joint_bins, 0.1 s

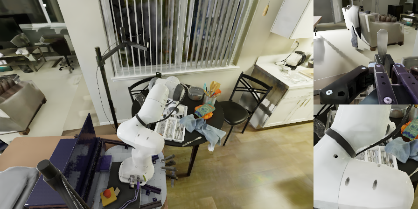R joints 60 56 3 -99 73 92 26, 574 -8 254, 23 97 -10, 97 -23 -3, 12. Camera -489 -61 1211, 76 -4 -65, -5 -100 0

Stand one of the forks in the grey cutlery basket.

128 135 128 134 127 128 127 0
